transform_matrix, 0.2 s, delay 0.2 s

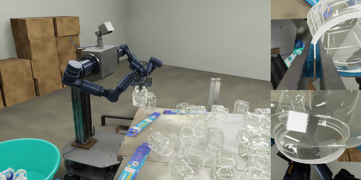R 323 44 265, -30 67 -67, -93 -36 6, 92. L 311 73 229, -10 -71 -70, 30 -69 66, 3. Camera 918 -1671 909, -33 88 -34, 94 35 0
right matrix: 0.206 -0.930 -0.304 0.323 -0.643 -0.363 0.674 0.044 -0.738 0.057 -0.673 0.265; gripper: 0.092
left matrix: 0.949 0.301 -0.096 0.311 0.147 -0.690 -0.709 0.073 -0.280 0.659 -0.698 0.229; gripper: 0.003

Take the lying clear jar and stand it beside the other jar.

right matrix: 0.197 -0.941 -0.275 0.334 -0.627 -0.336 0.703 0.015 -0.754 0.034 -0.656 0.317
left gripper: 0.000
